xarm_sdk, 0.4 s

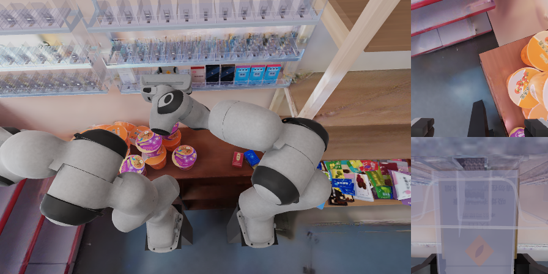R 478 147 544, 99 -6 12, 6 100 0, 49. L 174 700 346, 0 0 -100, 94 -35 0, 78. Camera -191 12 1104, 52 -1 -85, -4 -100 -2
right.set_servo_cartesian([477.6, 146.8, 544.1, -0.4, 82.9, -3.9])
right.set_gripper_position(536)
left.set_servo_cartesian([174.2, 700.3, 345.7, 180.0, 0.1, 69.4])
left.set_gripper_position(850)

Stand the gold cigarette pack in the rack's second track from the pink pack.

right.set_servo_cartesian([478.0, 146.7, 542.4, 0.0, 82.7, -3.6])
right.set_gripper_position(746)
left.set_servo_cartesian([174.2, 700.3, 345.6, 180.0, 0.1, 69.4])
